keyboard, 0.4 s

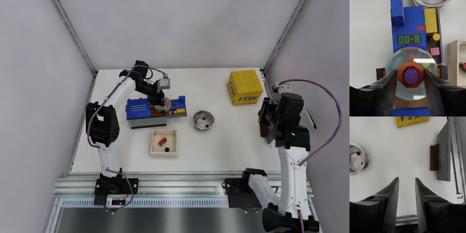R 353 677 415, 10 56 82, 99 0 -13, 23. L -76 801 569, 76 65 3, 3 1 -100, 38. Camera 966, -2 86 51, 100 2 0

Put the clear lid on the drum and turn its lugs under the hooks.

L> a1 w1 z18
